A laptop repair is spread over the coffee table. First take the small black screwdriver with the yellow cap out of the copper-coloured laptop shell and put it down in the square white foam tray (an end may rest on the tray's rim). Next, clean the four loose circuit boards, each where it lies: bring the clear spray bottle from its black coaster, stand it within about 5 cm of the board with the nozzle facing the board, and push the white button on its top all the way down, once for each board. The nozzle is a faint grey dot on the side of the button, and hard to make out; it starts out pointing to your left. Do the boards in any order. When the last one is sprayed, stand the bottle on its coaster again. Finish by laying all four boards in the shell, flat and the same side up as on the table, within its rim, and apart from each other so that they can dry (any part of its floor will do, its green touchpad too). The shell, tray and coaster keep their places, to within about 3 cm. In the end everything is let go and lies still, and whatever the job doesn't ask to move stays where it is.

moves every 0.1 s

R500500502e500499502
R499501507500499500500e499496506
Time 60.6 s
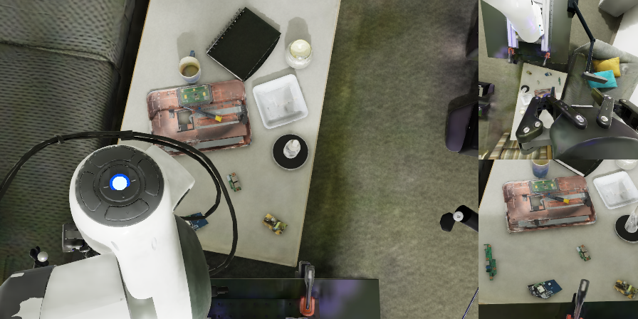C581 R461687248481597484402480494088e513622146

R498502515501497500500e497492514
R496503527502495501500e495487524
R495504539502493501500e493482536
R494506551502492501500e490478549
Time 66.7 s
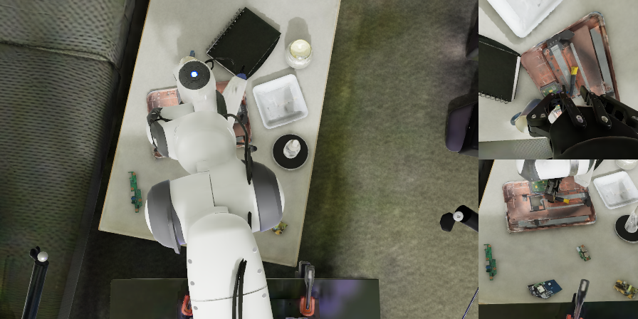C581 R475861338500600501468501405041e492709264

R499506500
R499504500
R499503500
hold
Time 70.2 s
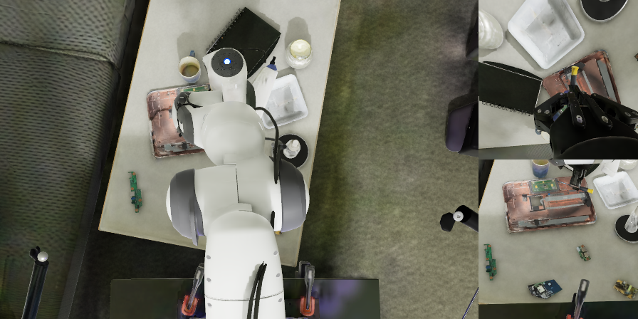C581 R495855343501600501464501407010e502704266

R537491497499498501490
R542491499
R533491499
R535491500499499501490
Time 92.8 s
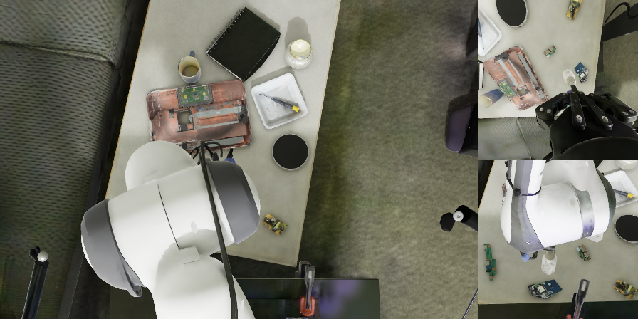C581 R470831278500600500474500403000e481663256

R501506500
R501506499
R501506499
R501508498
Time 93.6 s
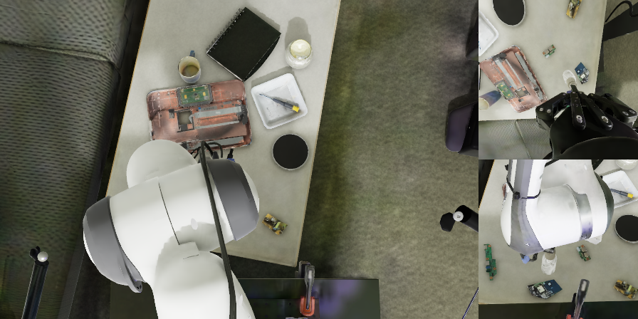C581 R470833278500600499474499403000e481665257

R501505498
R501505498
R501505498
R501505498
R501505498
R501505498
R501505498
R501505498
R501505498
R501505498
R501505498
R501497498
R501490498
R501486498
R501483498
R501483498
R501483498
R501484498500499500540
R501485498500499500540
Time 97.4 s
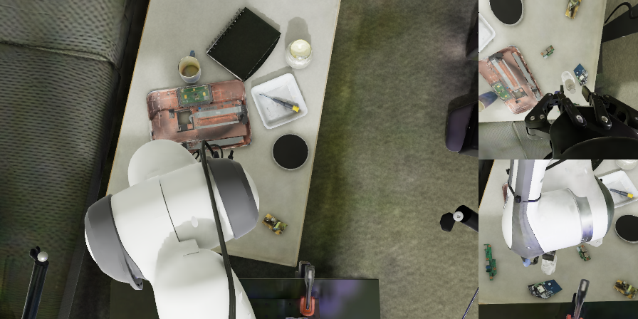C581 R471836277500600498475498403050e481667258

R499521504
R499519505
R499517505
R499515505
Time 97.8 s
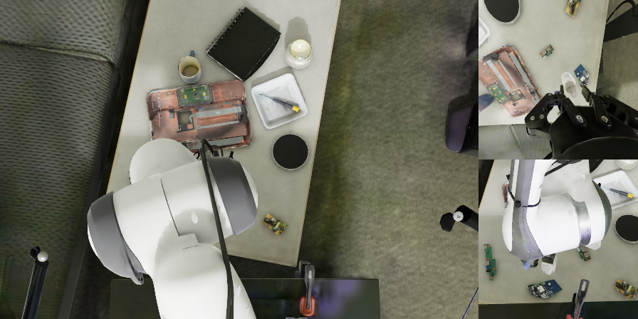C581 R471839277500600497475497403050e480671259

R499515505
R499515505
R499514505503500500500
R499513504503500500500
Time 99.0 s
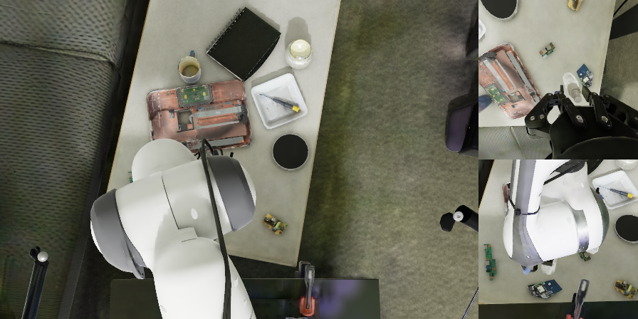C581 R471844277500600499475499403050e480675260

hold
hold
R501498501
R501498501
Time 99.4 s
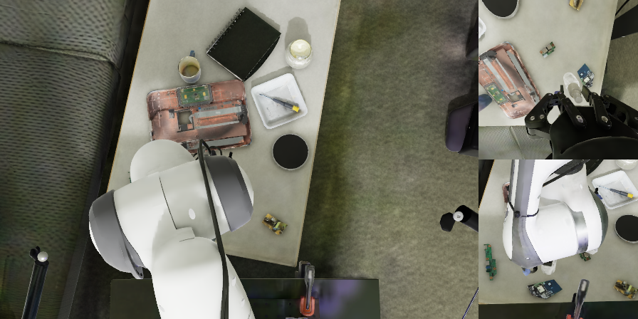C581 R470844278500600500476500403050e479676260

R501498500
hold
hold
hold
hold
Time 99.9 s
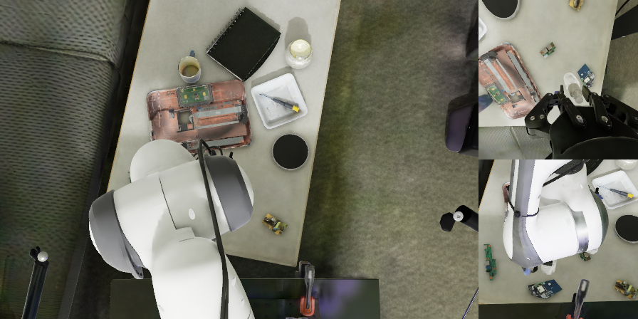C581 R471844278500600500475500403050e479676260

hold
R500498499500500500460
R500498499500500500460
R500498499500500500460
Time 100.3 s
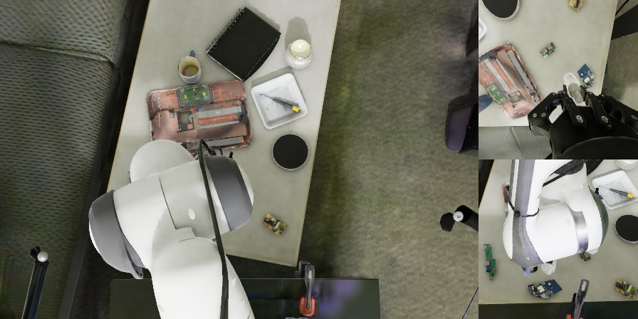C581 R471844278500600500475500403032e479676260

R500498499500500500463
R500498499500500500472
R500498499500500500472
R500498499500500500472
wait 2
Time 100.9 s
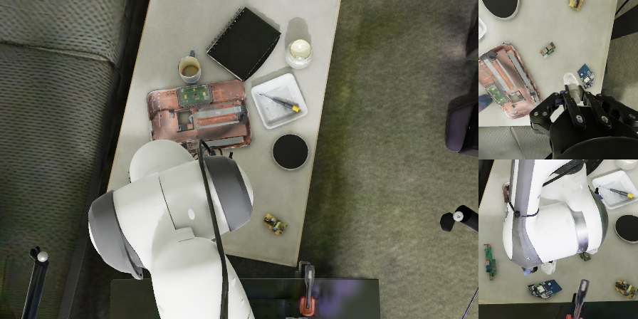C581 R471844278500600500475500403028e479676260

hold
hold
R498490501500502500490
R496481503500505500490
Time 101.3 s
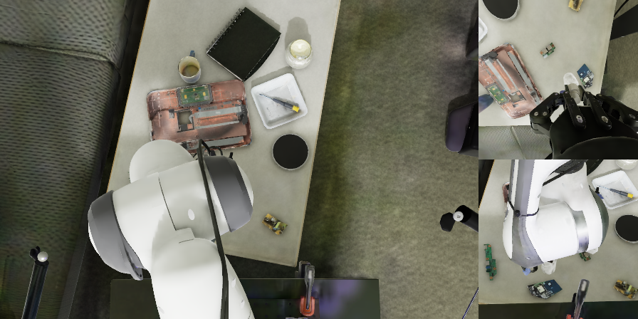C581 R471843278500600500474500403028e479675259

R483479510500512500490
R472480515499519500490
R461486519498523500490
R455493521498525501490
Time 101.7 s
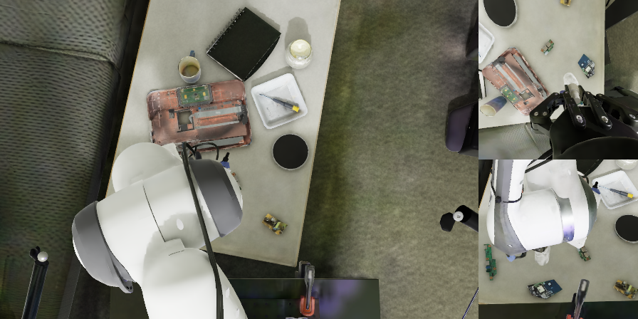C581 R464837283501600502457502410028e475670256

R453499524498526501490
R454504525498526501490
R457507525497526500490
R462510526498524500490
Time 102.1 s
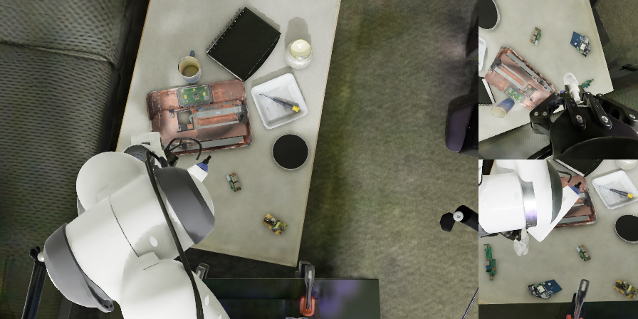C581 R450834289500600501435501424028e467669252

R471512522498519500490
R478518519498516500490
R484522516498514499490
R488524515498513499490
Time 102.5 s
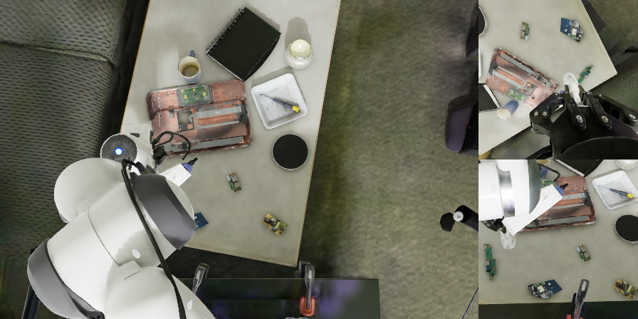C581 R442835293499600501423500436028e461670249

R490523512498509499490
R493523509498506499490
R496523506498503499490
R499524505
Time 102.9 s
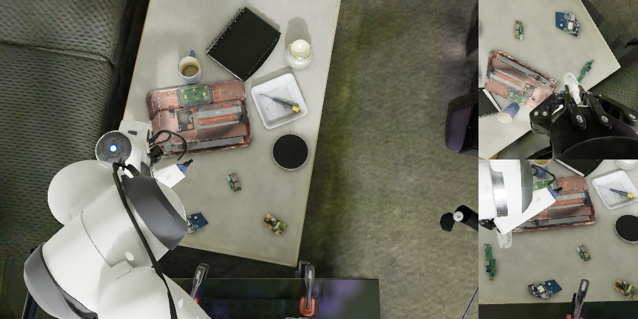C581 R440837295500600501419501441028e459674248

R500522505
R501522505
R500521504
R500520504
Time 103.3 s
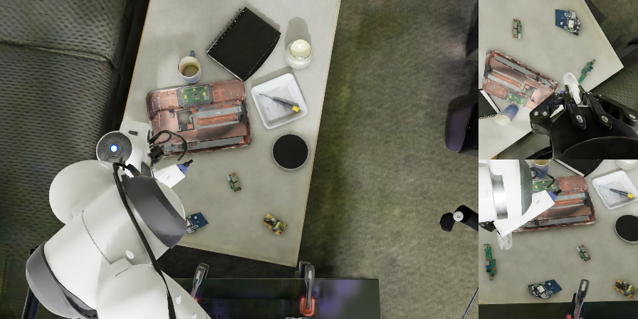C581 R440840295500600501419501441028e458676249

R500519503
R500517503
R501515503
R501514503
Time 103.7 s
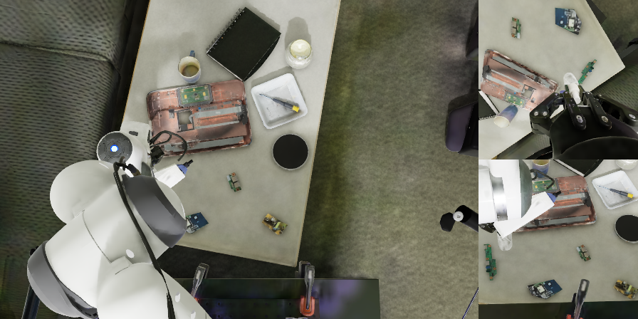C581 R440841295500600501419501441028e458678249

R501513503
R501512503
R501509502
R500505501
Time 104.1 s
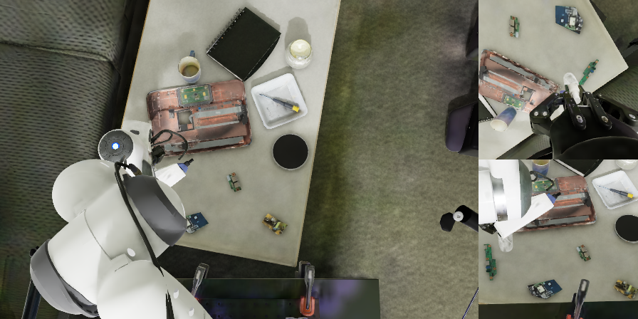C581 R440844296501600500419500441028e458680249

hold
hold
hold
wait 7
R500502500500500500522
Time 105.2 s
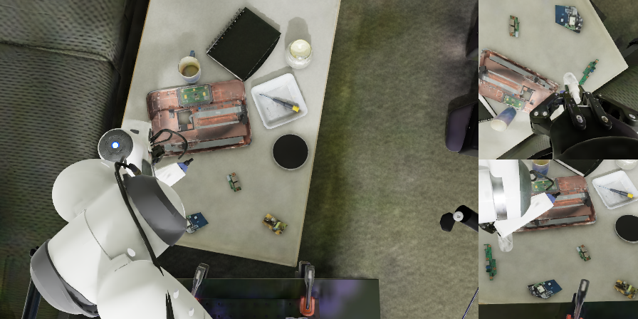C581 R440844296501600500419500442028e458681249

R500502500500500500522
R500502500500500500522
R500500500500500501514
R499496502501500501505
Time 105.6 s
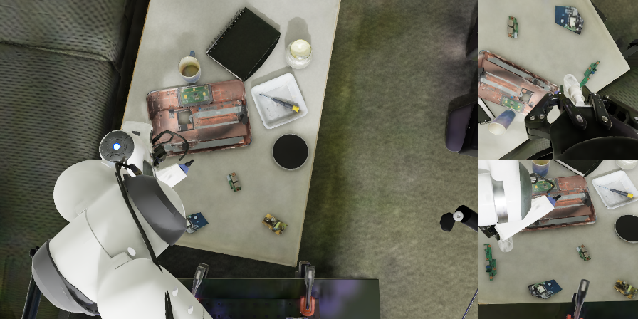C581 R440846295501600499419500441050e458682249

R498493503
R498493502
R499493501
R499494500
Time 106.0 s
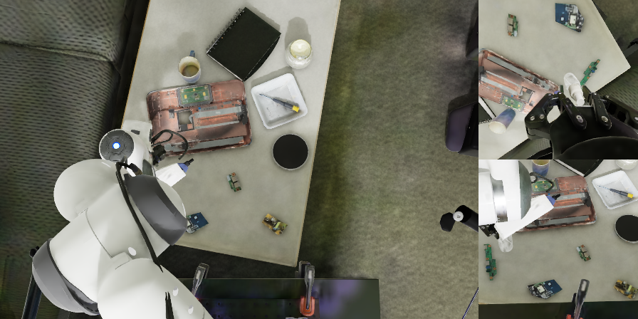C581 R440846296500600500419500442050e458682250

R500494499
R501495498
R502496497
R502486496
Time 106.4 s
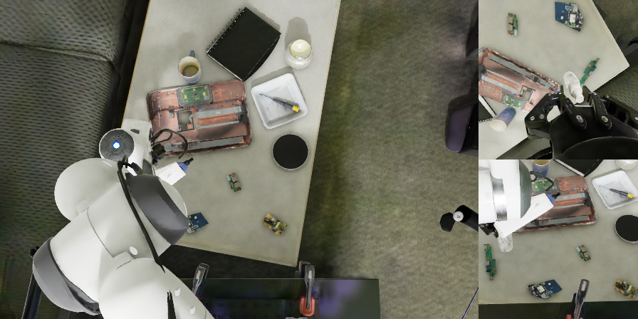C581 R439845296500600500419500442050e459681250

R501476497
R500463498
R500454498
R501457497
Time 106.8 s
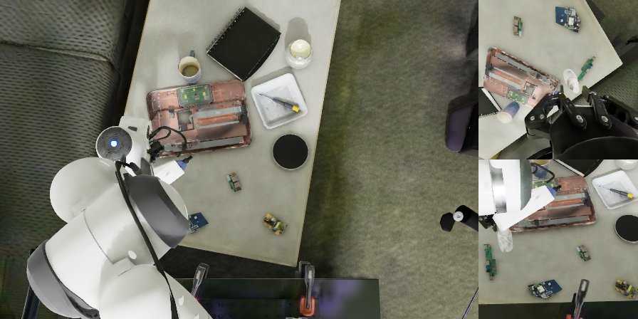C581 R439836297499600502419500442050e460674249

R502463495
R503480494498500498460
R504496494497500497460
R504505495497500497460
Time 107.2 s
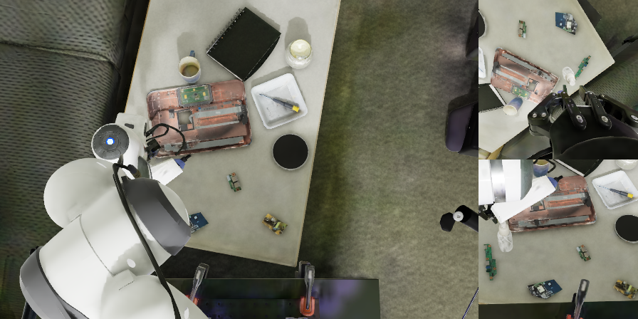C581 R439829297498600502419499442031e461667247

R503509496498500497463
R502508498498500498474
R502508499498500498484
R501507500498500498494
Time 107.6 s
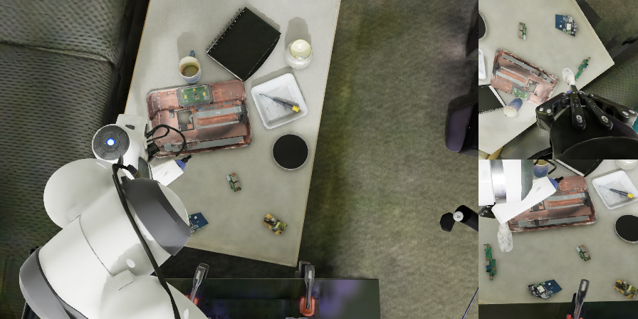C581 R439829296498600501419499442000e460667247

R501507500
R501507500
R500507501
R499506503
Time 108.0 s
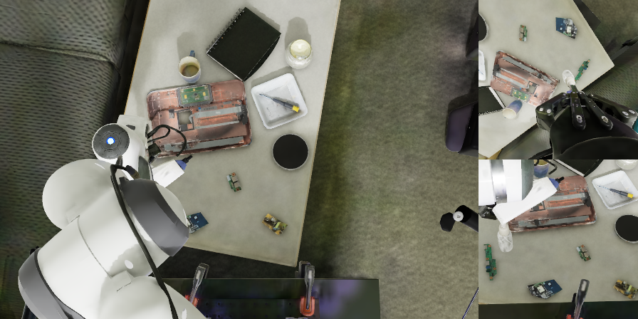C581 R440830295500600499419499441000e460667246

R498505503
R498506503
R499507502
R500508500
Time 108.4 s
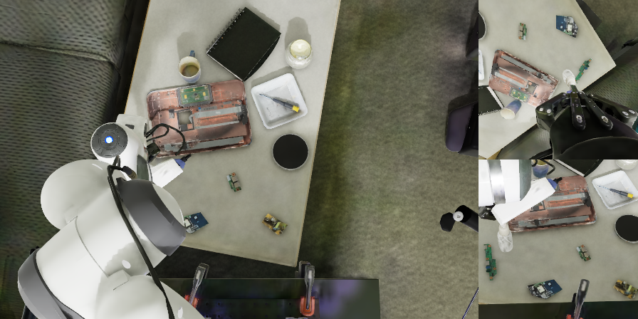C581 R439832296500600499419500441000e459669246

R501508499
R501508499
R501508498
R502508498
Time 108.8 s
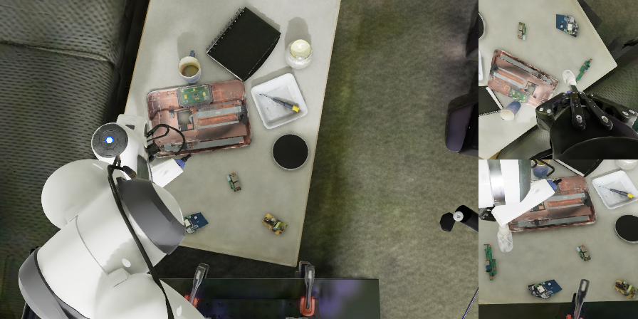C581 R439833296500600499419500441000e459670247

R502508498
R502507498
R502507497
R502507497
R502507497
R502507497
R502507497
R502507497
R502507497
R502506497
R502506497
R502506497
R502507497
R502506497
R502498497
R502490497
R502486498
R501483498
R501483497
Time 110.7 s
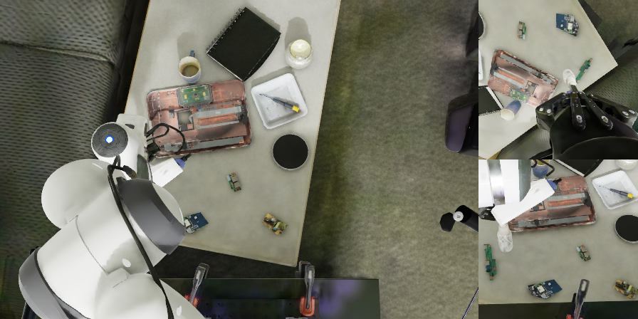C581 R439833297500600500419500441000e459670247

R502484496
R503486495500501500540
R504488494500501500540
R504489493500501500540
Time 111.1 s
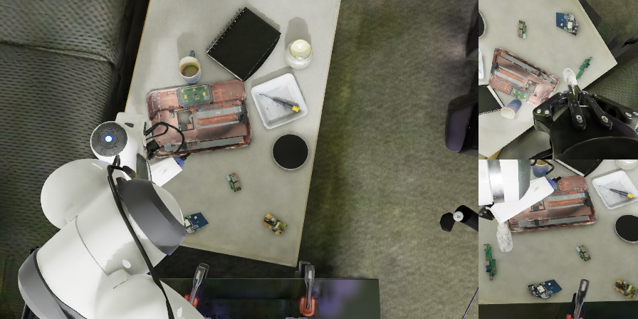C581 R439832297500600500419500441018e459669246

R504489493500501500536
R503489495500500500527
R501491497500500500517
R500493499500500500507
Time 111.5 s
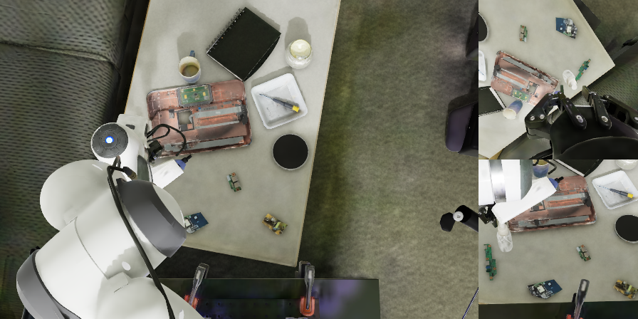C581 R440830295500600499419500442050e459667246

R499496500
hold
hold
R500502501
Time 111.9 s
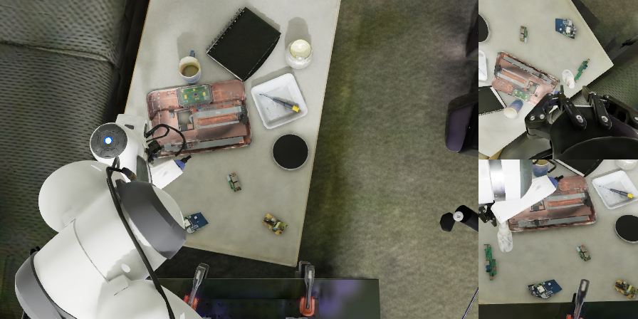C581 R440828295500600499419500442050e459666246

R500502501
R500502501
R500502501
R500513501
R500522501
R500523502
R498528503
R497529506
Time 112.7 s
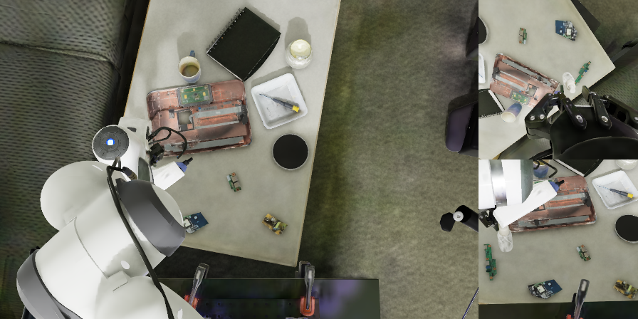C581 R441832294501600498419500442050e459669246

R495528507
R495525507
R495523508
R494520508502500502500
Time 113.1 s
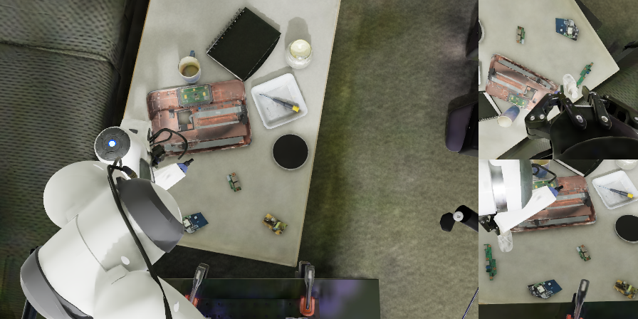C581 R441837294502600498419500442050e458673247

R494519508502500502500
R494517507502500502500
R495516507502500502500
R495517507502500502500
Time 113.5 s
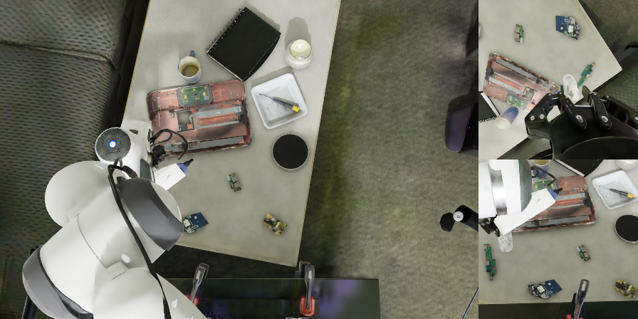C581 R441840294502600498419501441050e457676248

R495516507502501502500
R495515506502501502500
R495513506502500502500
R495511506502500502500
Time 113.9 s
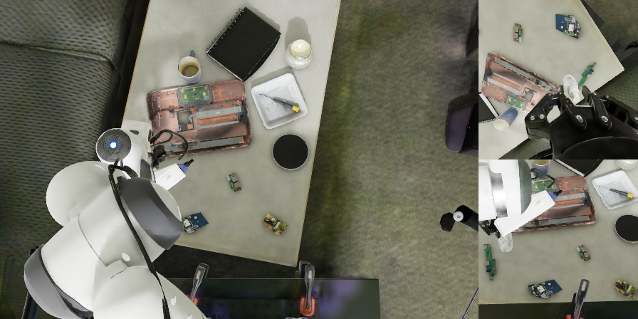C581 R441841294502600498419501442050e457677248

R495510506502500503500
R495509506502500503500
R495509506502500502500
R497508505
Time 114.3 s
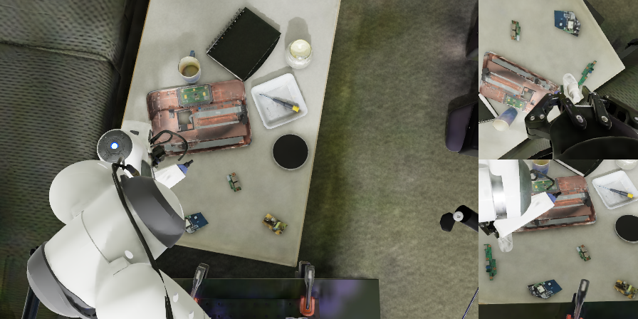C581 R440843295501600499418500442050e458679249

R498506504
R499503502
hold
hold
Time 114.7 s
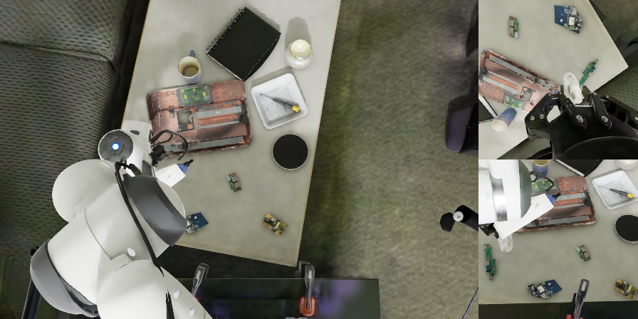C581 R440844296500600500418500442050e458680249

R500498500
R500498500
R500498499
R501498499
R501498499
R501498499
R501498499
R501498499
R501498499500500500460
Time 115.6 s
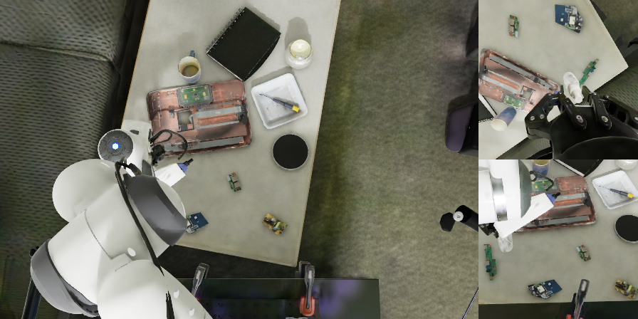C581 R440844296500600500419500442048e458680249

R501498499500500500460
R501498499500500500460
R501498499500500500464
R501498499500500500472
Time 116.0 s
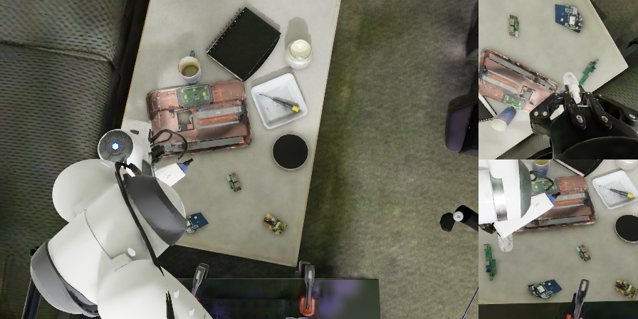C581 R440844296500600500419500441028e458680249

R501498499500500500472
R501498499500500500472
R501498499
hold
hold
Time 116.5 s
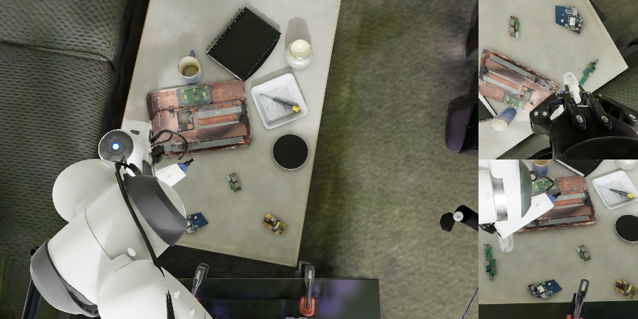C581 R440844296500600500419500441028e458680249

hold
R503490500
R507481500500501500490
R522480500500502500490
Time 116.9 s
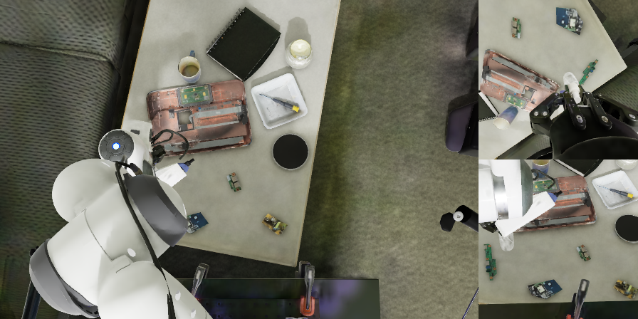C581 R441842296500600500419501442028e459678250

R535482501499503500490
R546486501499504500490
R536492499499503501490
R536496499499503501490
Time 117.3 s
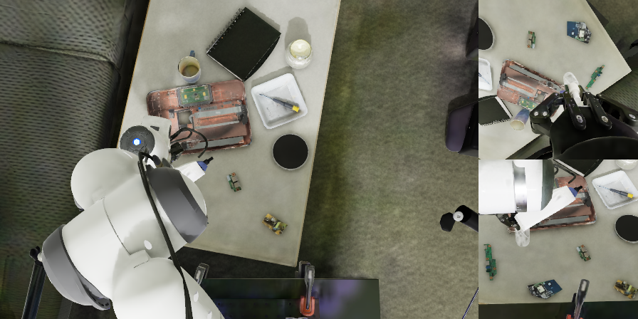C581 R453838297501600500417501444028e466673253

R535498499500503501490
R539499499500503501490
R532499499
R534499500500503500490
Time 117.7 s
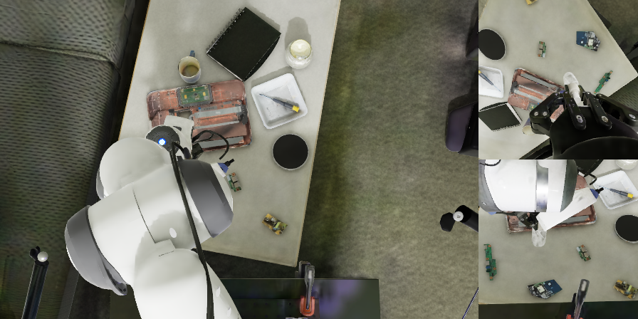C581 R465838297500600500415500447028e474672256

R536499501500503500490
R540499502500503500490
R532499501
R535500502500503501490
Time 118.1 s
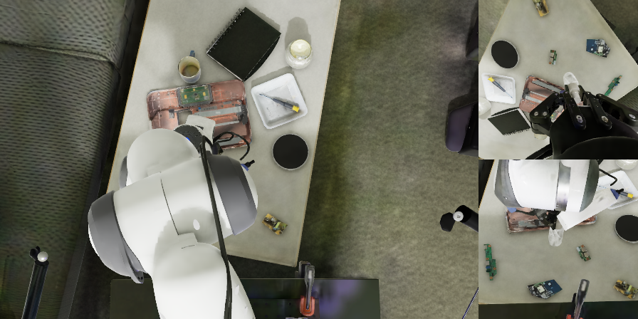C581 R477837297501600500414501449028e482671259

R537499502500503501490
R541500502500503501490
R533500502
R534500502500503501490
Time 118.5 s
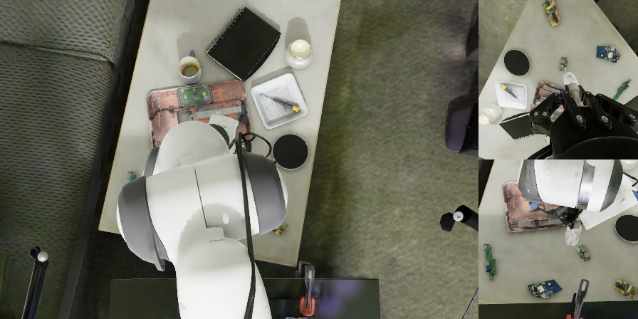C581 R489837298501600500412500452028e491671262

R536500503500503501490
R537501503500503501490
R530501503
R527504503500502500490
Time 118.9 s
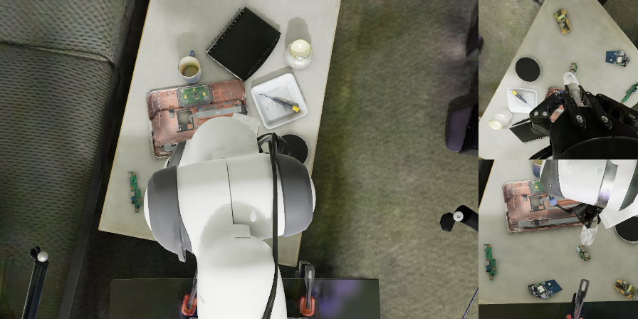C581 R500837298500600500411500455028e499670263

R521506502500502500490
R518507502
R514508502
R510512502
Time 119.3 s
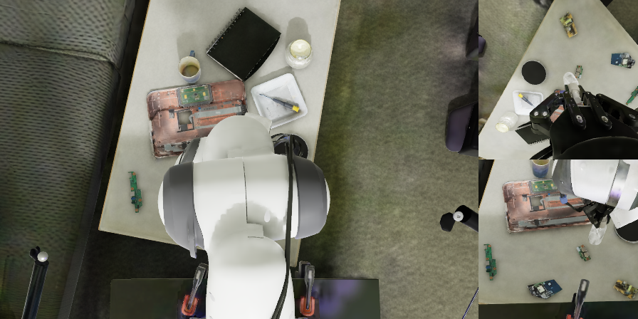C581 R506838298500600500410500456028e503671263

R506515502500501500490
R504518502
R502519503
R501520505
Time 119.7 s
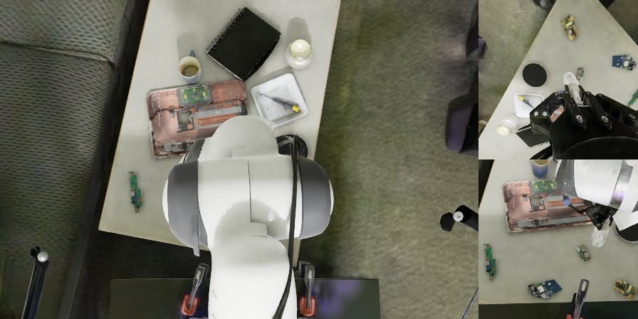C581 R507839297500600499410500456028e504672264

R500521506
R500521507
R500520508
R501518508
